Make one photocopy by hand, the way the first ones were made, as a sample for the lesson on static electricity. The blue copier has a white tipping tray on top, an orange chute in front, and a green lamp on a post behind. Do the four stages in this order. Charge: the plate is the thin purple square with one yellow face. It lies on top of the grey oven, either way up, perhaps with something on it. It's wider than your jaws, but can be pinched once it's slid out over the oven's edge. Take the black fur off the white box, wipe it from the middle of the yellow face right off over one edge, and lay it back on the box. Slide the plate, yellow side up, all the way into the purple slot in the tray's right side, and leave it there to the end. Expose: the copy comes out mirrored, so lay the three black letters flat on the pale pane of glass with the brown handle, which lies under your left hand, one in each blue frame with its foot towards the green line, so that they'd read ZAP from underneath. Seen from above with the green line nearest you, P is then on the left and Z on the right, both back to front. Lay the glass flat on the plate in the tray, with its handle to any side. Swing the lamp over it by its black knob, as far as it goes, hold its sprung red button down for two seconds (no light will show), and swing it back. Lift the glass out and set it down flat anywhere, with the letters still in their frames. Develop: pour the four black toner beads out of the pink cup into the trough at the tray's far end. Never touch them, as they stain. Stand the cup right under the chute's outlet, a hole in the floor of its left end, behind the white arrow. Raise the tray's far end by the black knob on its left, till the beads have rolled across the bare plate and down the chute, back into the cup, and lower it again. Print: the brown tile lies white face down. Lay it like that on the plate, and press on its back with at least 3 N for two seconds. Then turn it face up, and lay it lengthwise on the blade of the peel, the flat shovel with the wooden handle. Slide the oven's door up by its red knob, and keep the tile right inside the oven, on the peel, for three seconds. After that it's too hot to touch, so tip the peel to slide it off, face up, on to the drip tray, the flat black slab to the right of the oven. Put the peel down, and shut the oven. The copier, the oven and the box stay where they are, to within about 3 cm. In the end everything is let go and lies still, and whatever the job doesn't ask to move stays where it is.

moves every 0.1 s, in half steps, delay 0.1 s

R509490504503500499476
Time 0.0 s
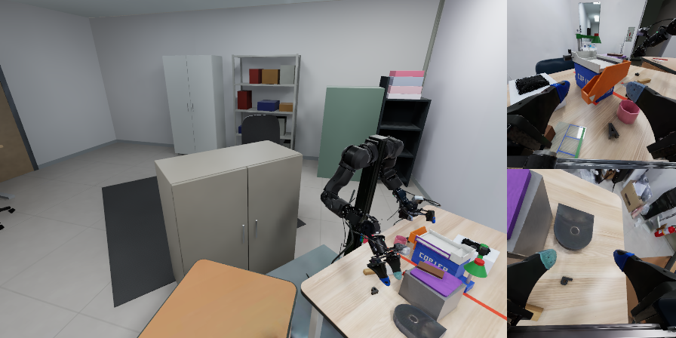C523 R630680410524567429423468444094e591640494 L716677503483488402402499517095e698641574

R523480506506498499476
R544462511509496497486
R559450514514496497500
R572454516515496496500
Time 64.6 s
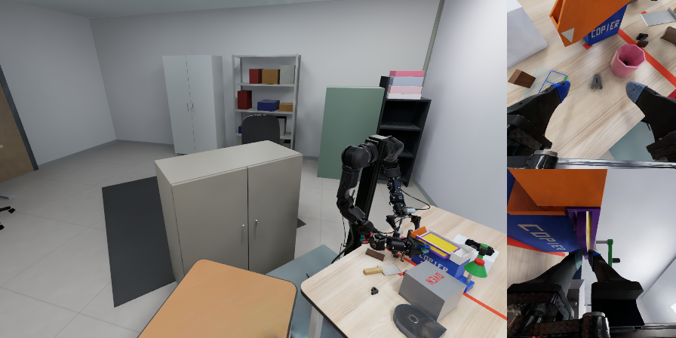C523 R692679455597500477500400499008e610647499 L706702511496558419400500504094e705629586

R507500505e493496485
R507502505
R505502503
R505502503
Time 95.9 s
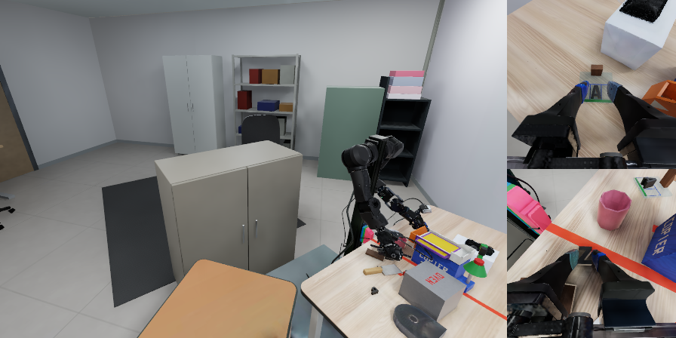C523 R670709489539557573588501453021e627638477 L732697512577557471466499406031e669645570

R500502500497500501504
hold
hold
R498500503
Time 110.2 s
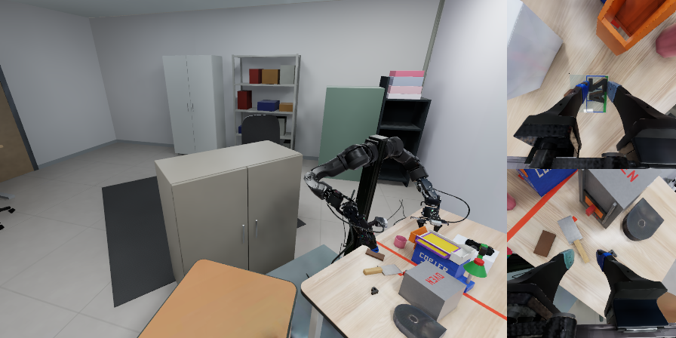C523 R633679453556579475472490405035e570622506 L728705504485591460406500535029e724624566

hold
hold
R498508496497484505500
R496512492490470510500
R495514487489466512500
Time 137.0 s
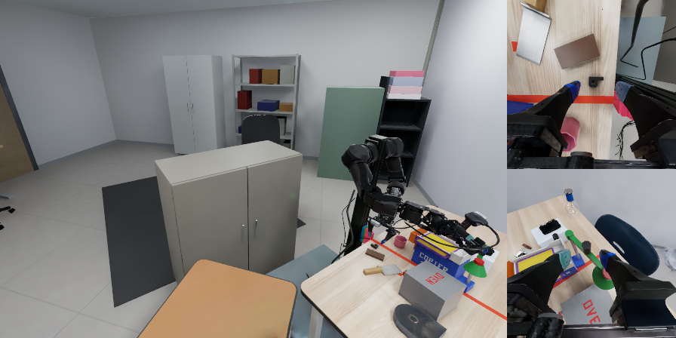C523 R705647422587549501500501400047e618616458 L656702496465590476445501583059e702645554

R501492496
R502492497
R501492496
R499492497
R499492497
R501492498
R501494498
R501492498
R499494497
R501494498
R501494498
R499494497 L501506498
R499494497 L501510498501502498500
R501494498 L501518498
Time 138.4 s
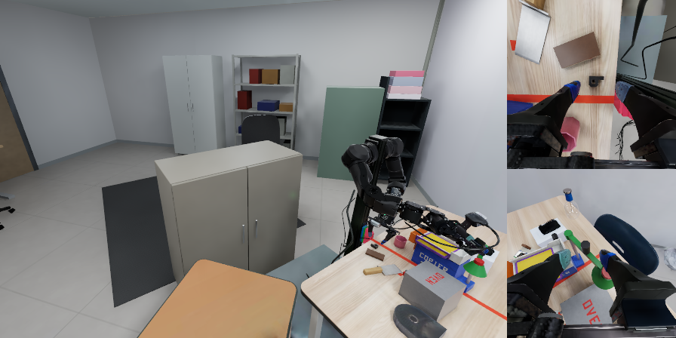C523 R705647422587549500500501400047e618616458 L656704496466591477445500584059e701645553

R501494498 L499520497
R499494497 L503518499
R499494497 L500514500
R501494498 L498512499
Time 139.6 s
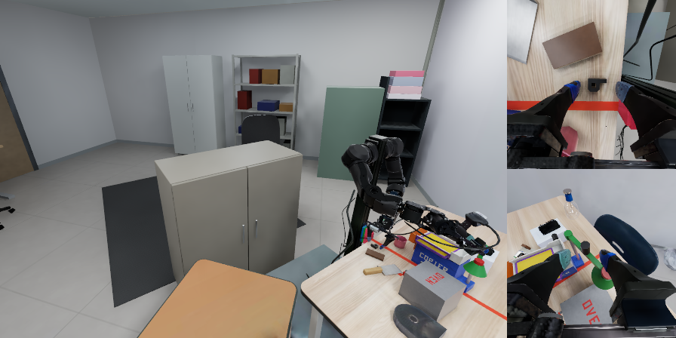C523 R705647422587549500500501400047e618616457 L656710495465591477445500584059e700646552

hold
R501496498
R501496498
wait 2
L502500501500500500494
L502500501500500500494
L500500500500500500488
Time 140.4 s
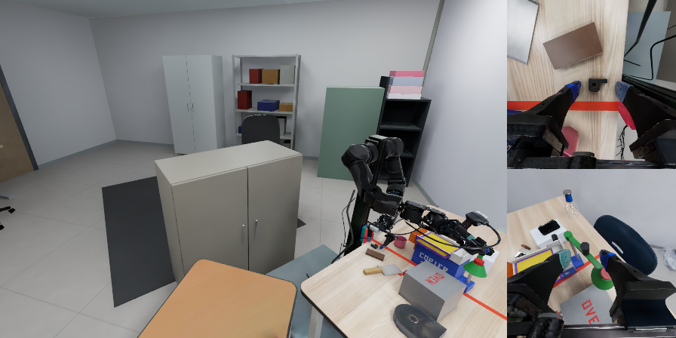C523 R705646422587549500500501400047e618616457 L656710495465591477446500584054e700646552

L498498499500500500488
L497498501500500500488
L497498501499500502488
L499500502500502500488
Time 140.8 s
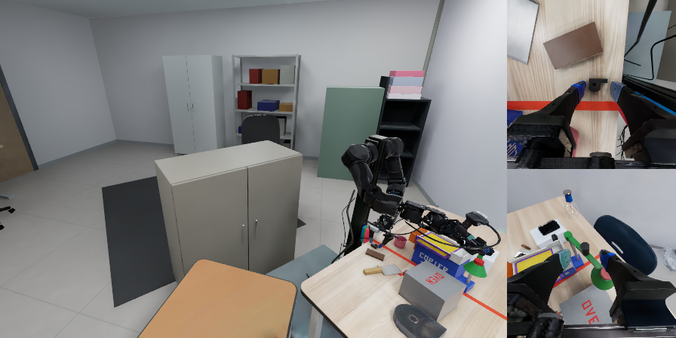C523 R706646422587549500500501400047e618616457 L656710495465591477446501584036e700646552

L497498501502502501488
L497498501501500503488
L500498500499498502488
L497500501500498500494
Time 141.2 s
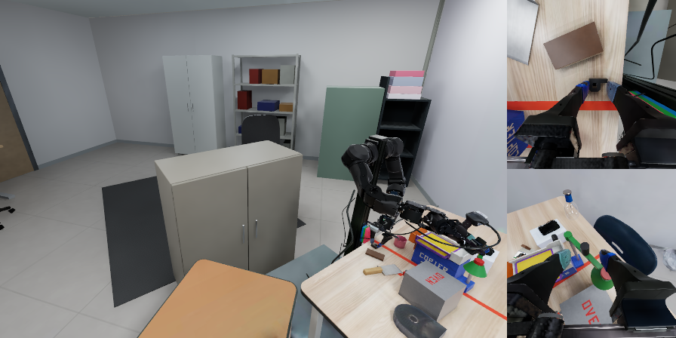C523 R706646422587549500500501400047e618616457 L656710495465591477446501584029e700646551

L496498502502500501494
L497498501501500503494
L496500502501500503504
L497498501
hold
L497494501
L497488501
L497470501
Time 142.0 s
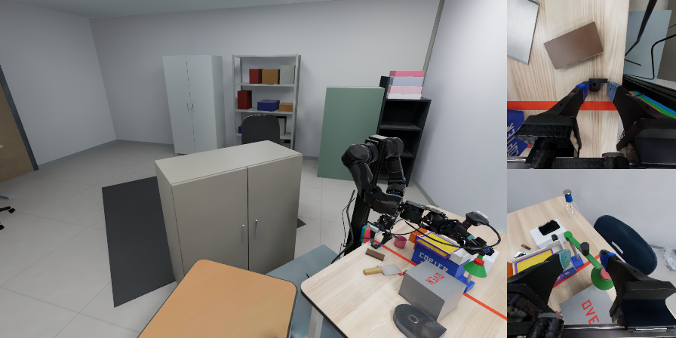C523 R706646422587549500500501400047e618616457 L656710495465591477446501584029e701646552

L497456501
L526442508499494502500
L551436521499492502500
L568448528498490499500
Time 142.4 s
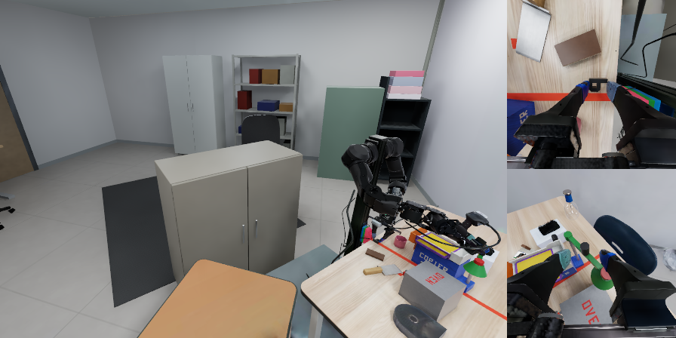C523 R706646422587549500500501400047e618616457 L662700497467591477444501583029e705643556

L558460528499490502500
L556466529501490503500
L535478517501494503500
L537482516499494502500
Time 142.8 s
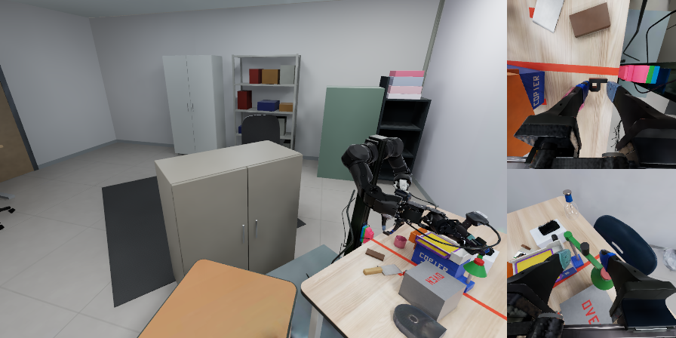C523 R706646422587549500500501400047e618616457 L674694502469592475439501579029e713636564

L547478523499490504500e536456529
L568478528500488500500e543444537
L541484514498492499500
L539494510499490502500
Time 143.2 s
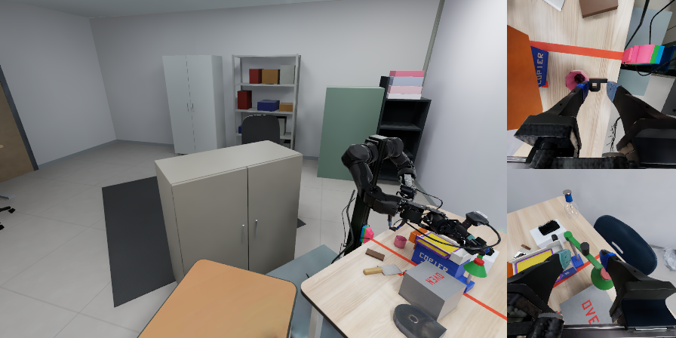C523 R706646422587549500500501400047e618616457 L684691507470592474435501576029e719629569

L552500509498484503500
L577508519501480498500
L545508516503488499500
L542510512502486501500
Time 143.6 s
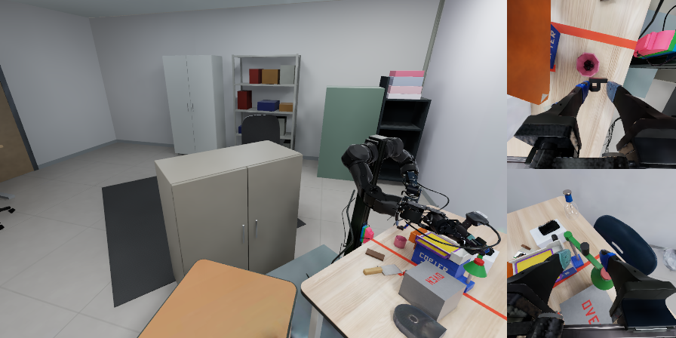C523 R706646422587549500500501400047e618616457 L695692509474592470427502569029e721623573

L552512512499482504500
L576518521503478499500
L547512516503486499500
L542510512502486501500
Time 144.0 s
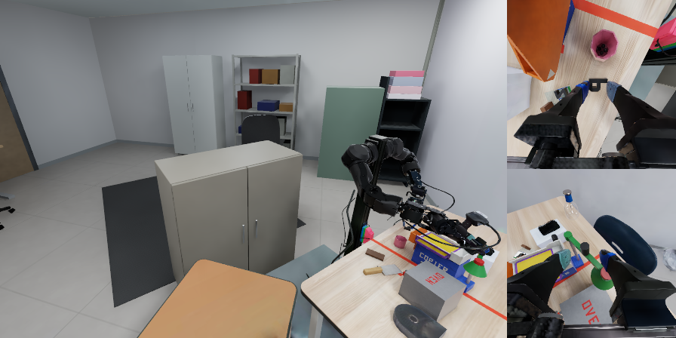C523 R706646422587549500500501400047e618616457 L706694511477591467420501560029e722620575

L552512512499482502500
L576518521501478498500
L546512515502486501500
L544510514502486501500
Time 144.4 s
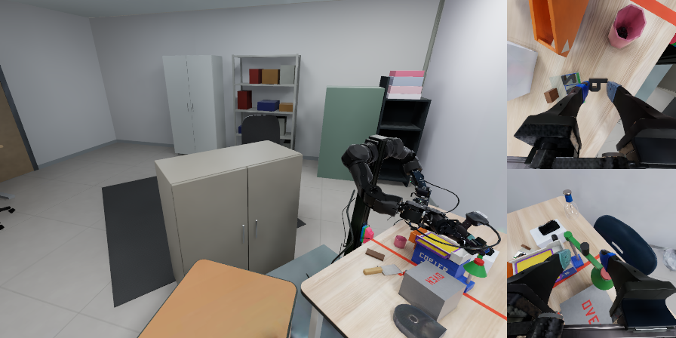C523 R706646422587549500500501400047e618616457 L716697514480591464414501551029e723618576

L551510511499484502500e508490496
L561512513501482498500e509490494
L550510513501486498500
L524506504499492502500
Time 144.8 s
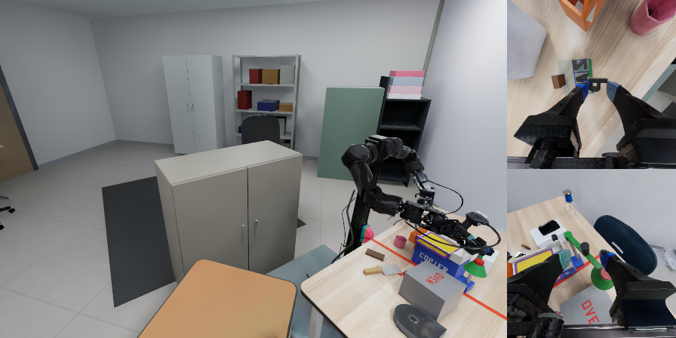C523 R706646422587549500500501400047e618616457 L726699515484591462409501542029e724617575

L517510504501494503500
L516512501
L516514501499494502500
L509512501
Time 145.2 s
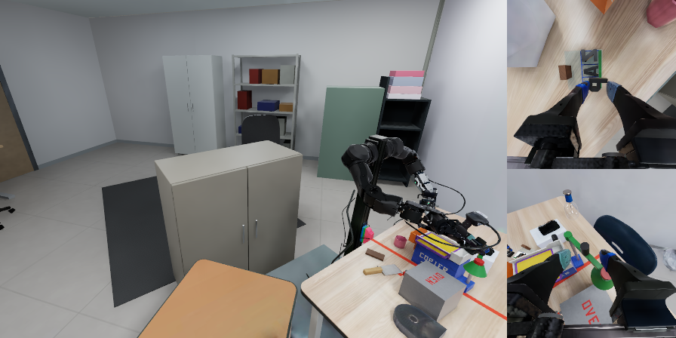C523 R706646422587549500500501400047e618616457 L730701517485591462408501539029e724618575

L506510502500496500500
L507510500
L507510500499496502500
L507510500e507498490
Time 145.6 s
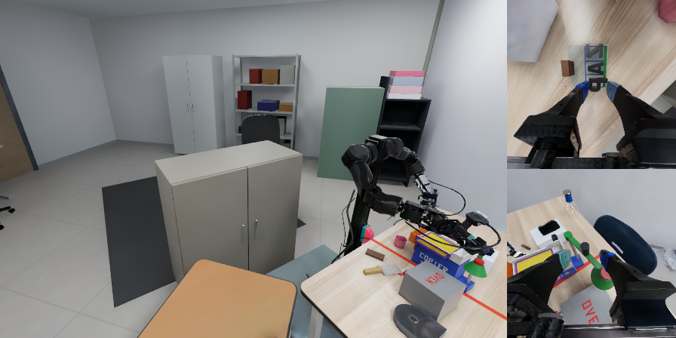C523 R706646422587549500500501400047e618616457 L732703517486591462407501536029e724619574

L503506499e507496490
hold
hold
hold
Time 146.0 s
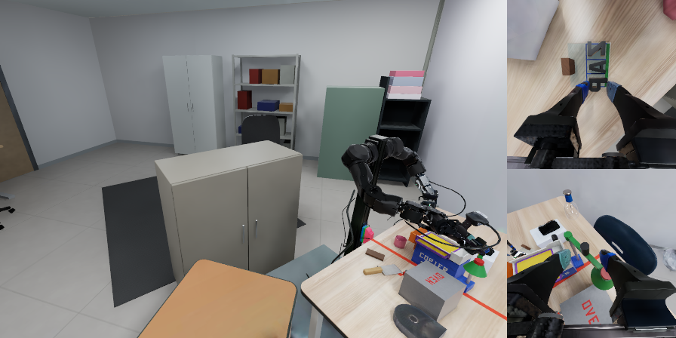C523 R706646422587549500500501400047e618616457 L733704518485591462407500537029e724619573

hold
hold
hold
L501502498
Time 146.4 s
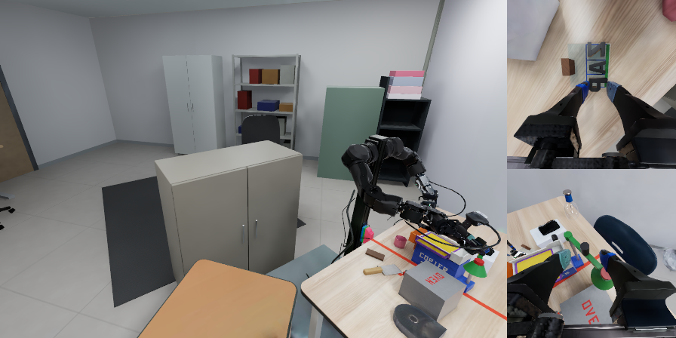C523 R706646422587549500500501400047e618616457 L732704518485591462407500536029e724619573

L502506497500498500500
L502510497
L498514496
L500512500
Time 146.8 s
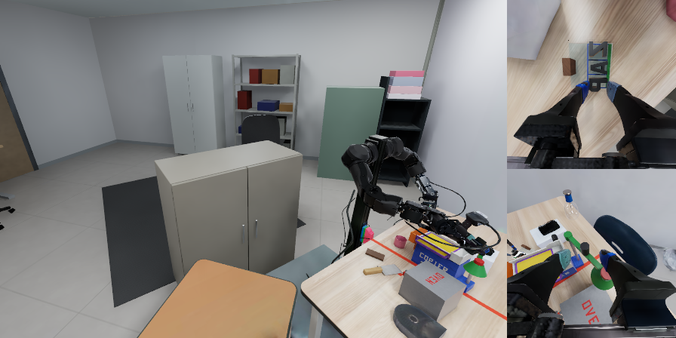C523 R706646422587549500500501400047e618616457 L733706517485591461406500535029e724620572

L500512500
L500514500
L497516501
L500510500e505500489
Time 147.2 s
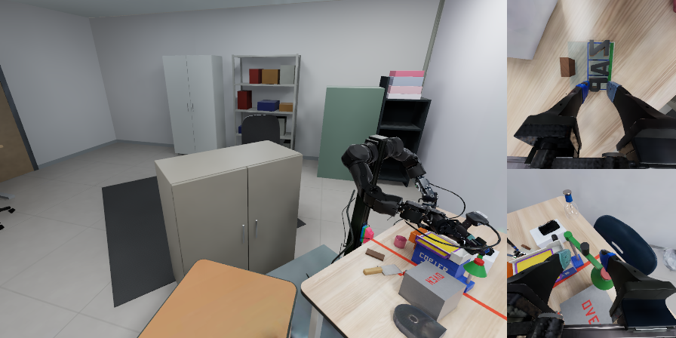C523 R706646422587549500500501400047e618616457 L733708517486591461406500535029e724621571

Le506496492
hold
hold
hold
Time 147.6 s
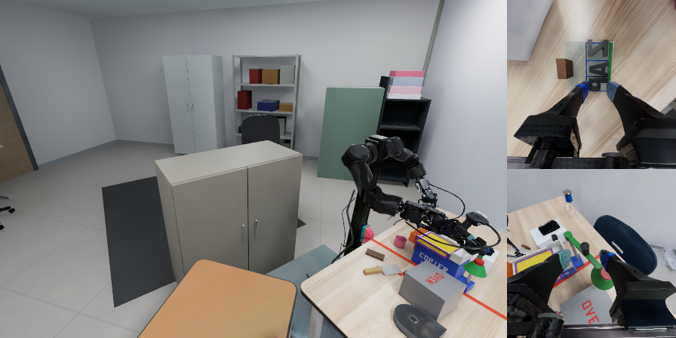C523 R706646422587549500500501400047e618616457 L733709517485591461407500536029e724621570

L502500501500500500514
L500500500500500500511
L500500500500500500506
hold
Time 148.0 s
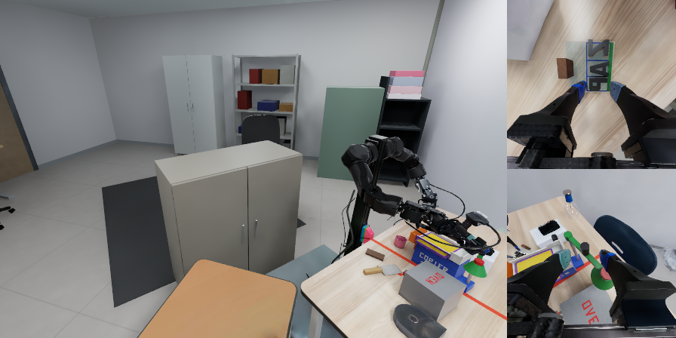C523 R706646422587549500500501400047e618616457 L733709517485591461407500536040e724621570

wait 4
L500494500
L500490500
L502470501
L502452501
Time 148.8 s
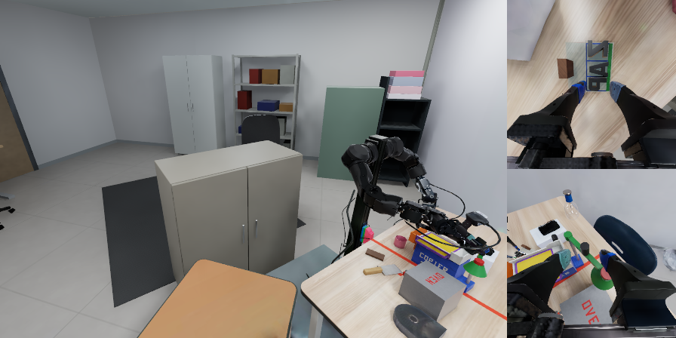C523 R706646422587549500500501400047e618616457 L732707517484591462407499536040e725620571

L519444479491498503500
L538442456478498507500
L540466457479498505500
L533494477488496499500
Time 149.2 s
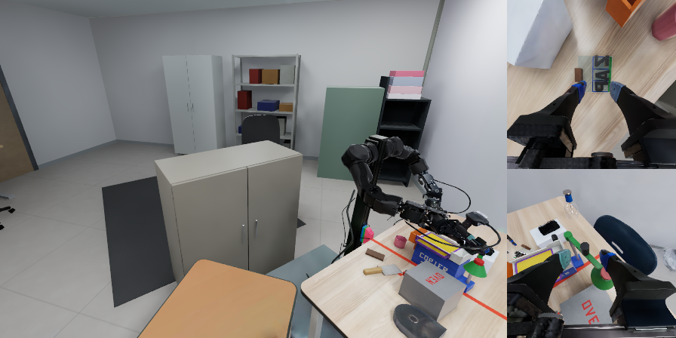C523 R706646422587549500500501400047e618616457 L738697512482586452406499534040e726617571

L517508485494498501500
L509504484493500503500e505504482
L515502486494500501500e507502483
L510506492496500502500
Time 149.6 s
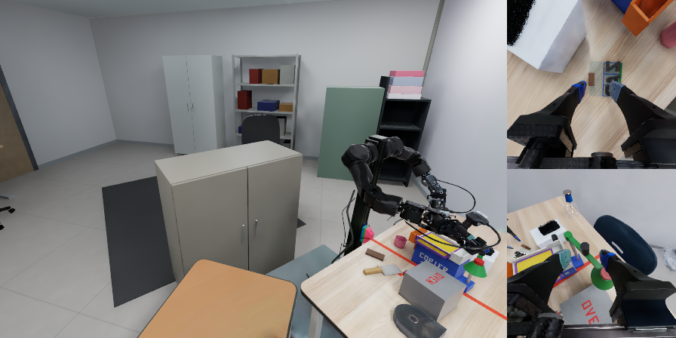C523 R706646422587549500500501400047e618616457 L741698509482584449406500534040e726618569

L510506490494500501500
L508506491496500502500
L503504495
hold
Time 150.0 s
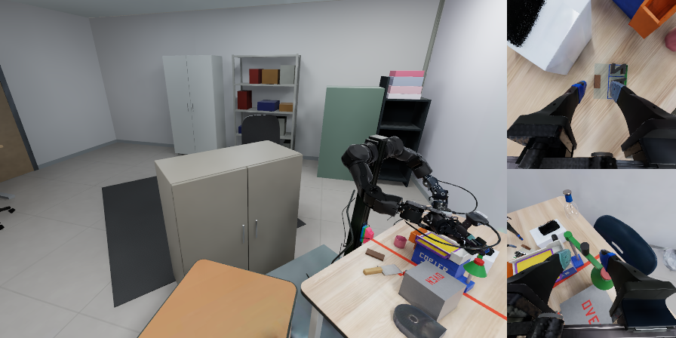C523 R706646422587549500500501400047e618616457 L742698507481582446406500533040e727619566

hold
hold
L497508501500502500494
L497512501498502499494
L496518499500502500491
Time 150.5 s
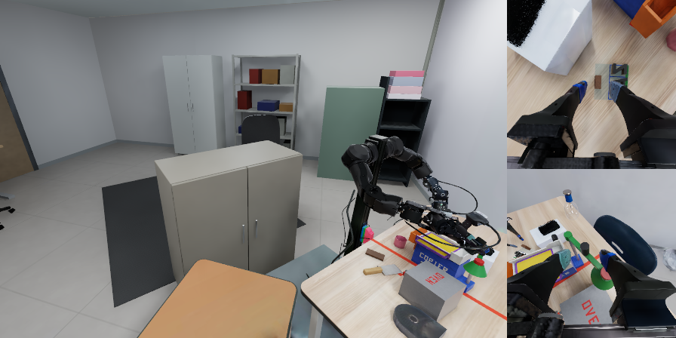C523 R706646422587549500500501400047e618616457 L742699507480582446406500534034e726620565

L497522501500502500493
L498520503
L501516503
L501516503
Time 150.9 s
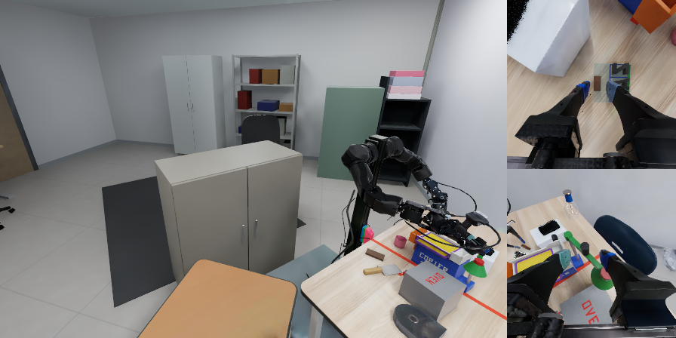C523 R706646422587549500500501400047e618616457 L742703507480581445406500535028e726623563

L499518502
L499516502
L499512502
L500506500
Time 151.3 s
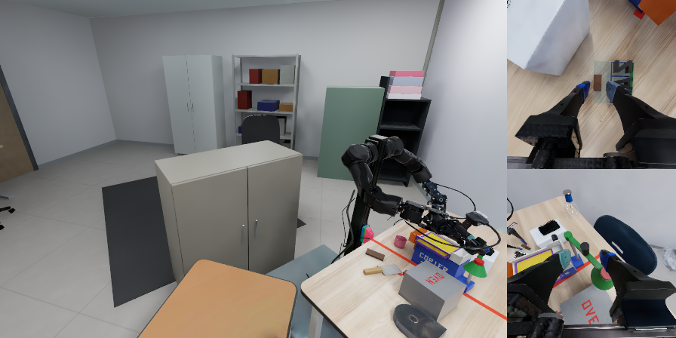C523 R706646422587549500500501400047e618616457 L742706507480582446406500535028e725624562

hold
hold
hold
hold
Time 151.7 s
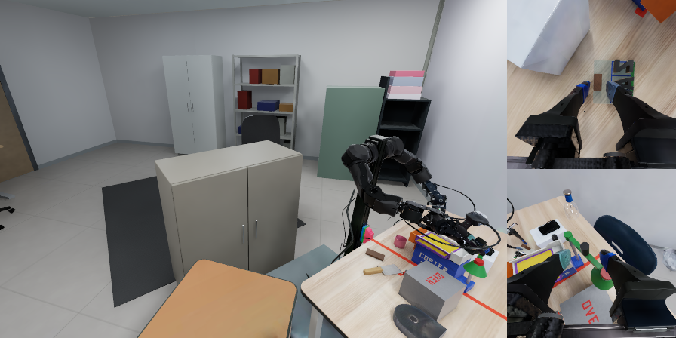C523 R706646422587549500500501400047e618616457 L742706507480582446406500535028e725625562

L500500500500500500495
L500498500500500500495
L500498500500500500494
L500500500500500500494
L500500500500500500494
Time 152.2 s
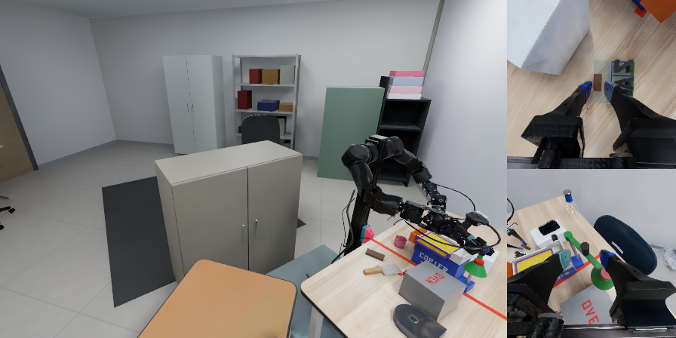C523 R706646422587549500500501400047e618616457 L742706507480582446406500535019e725625561

L502500501500500500494
L500498500500500500494
L500500500500500500494
L500500500500500500495
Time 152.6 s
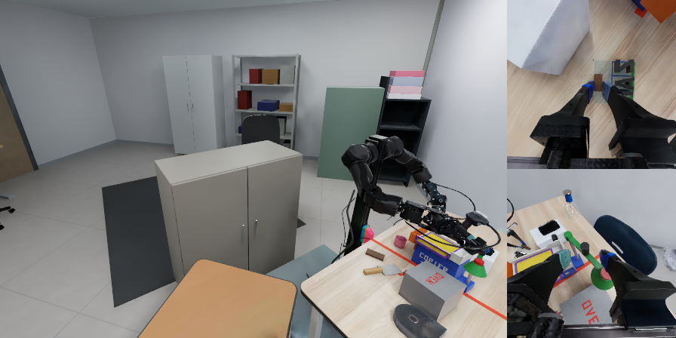C523 R706646422587549500500501400047e618616457 L742706507480582446406500535012e725625561

L500500500500500500495
L500500500500500500495
L500500500500500500495
L500500500500500500507
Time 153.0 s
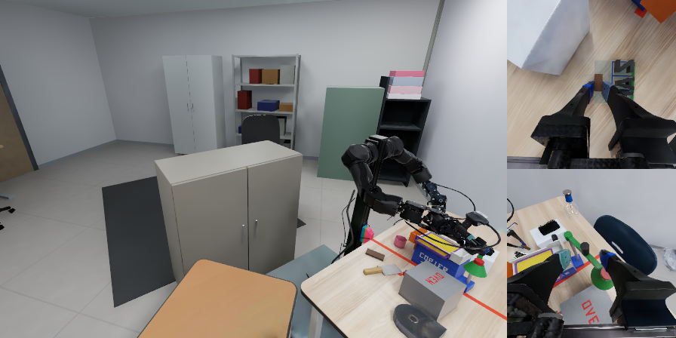C523 R706646422587549500500501400047e618616457 L742706507480582446406500535012e725625561

hold
hold
hold
L500494500500500500490
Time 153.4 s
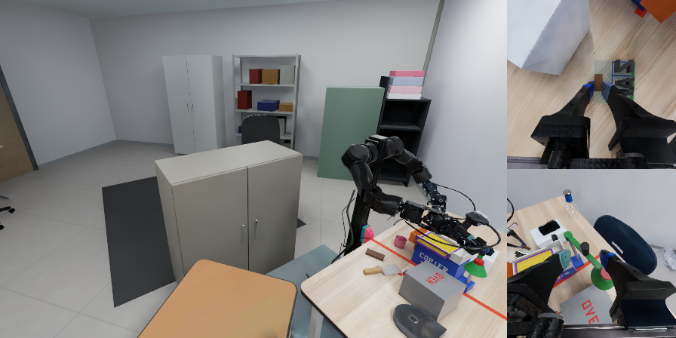C523 R706646422587549500500501400047e618616457 L742706507480582446406500535012e725624562

L500490500
L499476497
L504466501
L506452499
